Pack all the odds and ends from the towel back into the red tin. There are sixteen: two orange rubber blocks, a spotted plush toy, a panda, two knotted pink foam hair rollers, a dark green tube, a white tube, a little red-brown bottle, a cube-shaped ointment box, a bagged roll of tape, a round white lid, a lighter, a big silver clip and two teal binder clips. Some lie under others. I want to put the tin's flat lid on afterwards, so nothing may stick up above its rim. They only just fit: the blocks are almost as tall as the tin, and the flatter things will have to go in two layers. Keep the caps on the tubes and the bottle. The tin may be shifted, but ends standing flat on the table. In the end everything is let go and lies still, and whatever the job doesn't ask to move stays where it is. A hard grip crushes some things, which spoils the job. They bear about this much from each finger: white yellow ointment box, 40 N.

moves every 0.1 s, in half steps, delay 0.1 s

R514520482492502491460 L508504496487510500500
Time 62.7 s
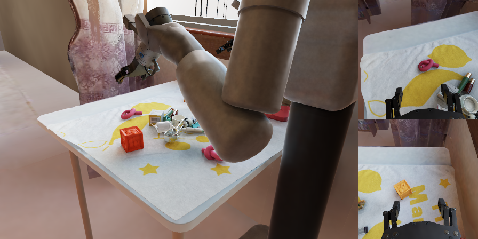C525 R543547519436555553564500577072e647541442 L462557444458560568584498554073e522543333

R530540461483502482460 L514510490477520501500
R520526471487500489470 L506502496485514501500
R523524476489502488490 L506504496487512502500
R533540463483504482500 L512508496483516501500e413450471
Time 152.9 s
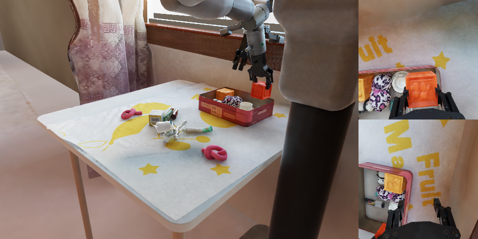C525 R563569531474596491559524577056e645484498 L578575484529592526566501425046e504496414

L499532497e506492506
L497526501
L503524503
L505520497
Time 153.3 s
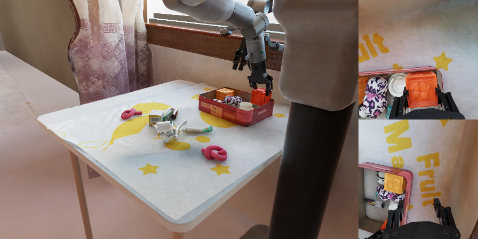C525 R563569531474596491559524577056e645484498 L578581484529592526566501425046e505497415

L503518497
L503518499
L503518499
L503512499
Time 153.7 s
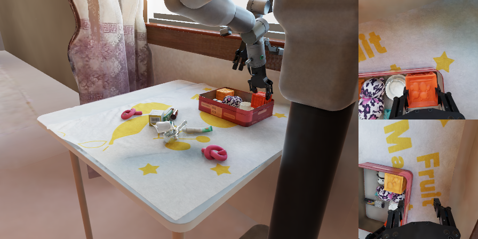C525 R563569531474596491559524577056e645484498 L579585483529592526566501425046e506498415

L501510496
L501512498
L501514498
L501510498499500502514
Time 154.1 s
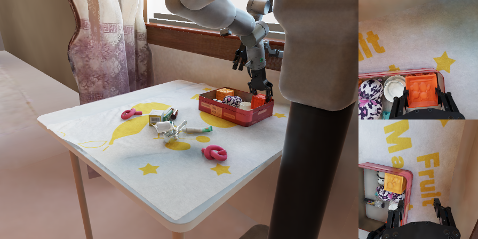C525 R563569531474596491559524577056e645484498 L579587483529592526566501425046e507499415

L503506499499500502511
L503504499500500500507
hold
hold
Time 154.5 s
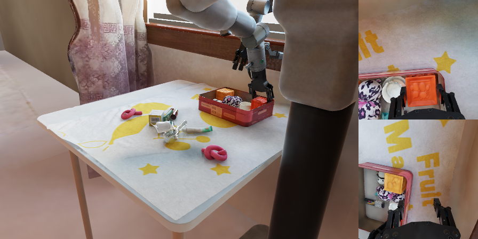C525 R563569531474596491559524577056e645484498 L579588483528592526566501425056e508500415

hold
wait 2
L501478498
L500456500
L473454491503504503492
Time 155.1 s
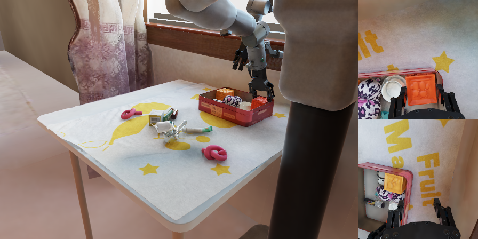C525 R563569531474596491559524577056e645484498 L579585483528592525566500425056e506499414

L448466479504508506492
L437474475504508508491
L435484472504508508495
L432494469504508506500
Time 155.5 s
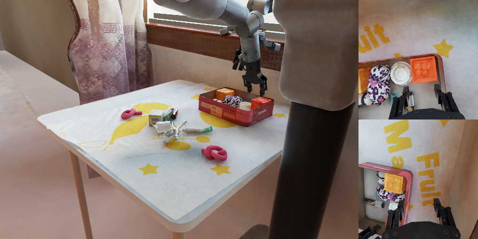C525 R563569531474596491559524577056e645484498 L570579479527593527562504422047e498494410

L430500469504508506500
L451500477503506505500
L452500478501506504500
L442500472503508505500
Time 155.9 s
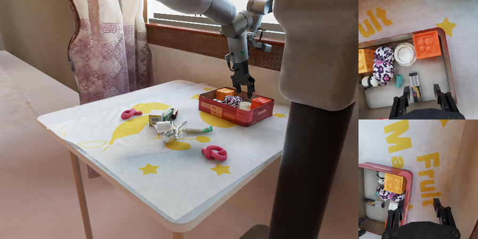C525 R563569531474596491559524577056e645484498 L559578473525593527558508419045e489488404

L428502470504508508500
L451500477503504505500
L451500477503504505500
L442500472503508505500
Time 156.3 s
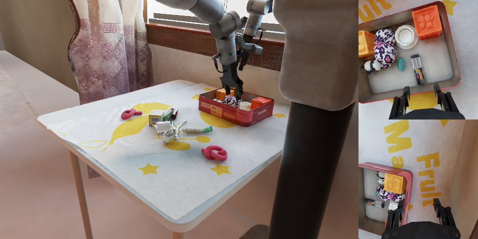C525 R563569531474596491559524577056e645484498 L547579468523593528554512417045e482483398

L428502468502508507500
L450500479502504507500
L451500477501504504500
L442500472503508505500
